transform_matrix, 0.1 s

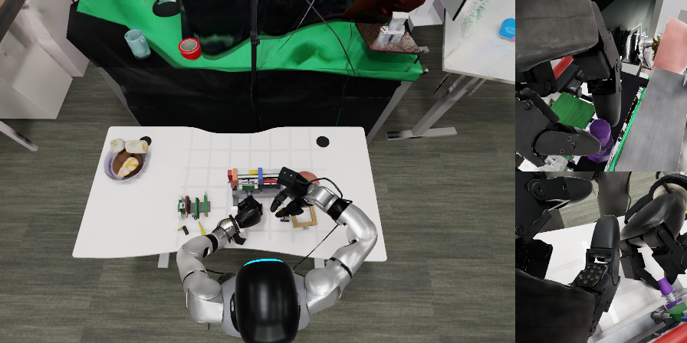R 253 -63 202, -59 76 -27, 67 28 -69, 22, tips -8 72 127, 1 104 125, -44 50 62. L 345 23 76, 90 1 -43, 5 99 12, 16, tips -14 -76 124, -12 -101 124, -52 -47 58. Camera 1 3 1077, 42 -2 -91, -8 -100 -2
right matrix: 0.451 0.667 -0.592 0.253 0.589 0.276 0.760 -0.063 0.671 -0.692 -0.268 0.202; gripper: 0.022; thumb: -0.008 0.072 0.127; index: 0.001 0.104 0.125; middle: -0.044 0.050 0.062
left matrix: -0.423 0.048 0.905 0.345 0.129 0.992 0.007 0.023 -0.897 0.120 -0.426 0.076; gripper: 0.016; thumb: -0.014 -0.076 0.124; index: -0.012 -0.101 0.124; middle: -0.052 -0.047 0.058

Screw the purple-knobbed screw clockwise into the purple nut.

right matrix: 0.452 0.667 -0.592 0.253 0.589 0.276 0.760 -0.063 0.670 -0.692 -0.268 0.202; gripper: 0.028; index: 0.001 0.103 0.125
left matrix: -0.411 0.044 0.911 0.350 0.162 0.987 0.025 0.022 -0.897 0.158 -0.412 0.077; gripper: 0.000
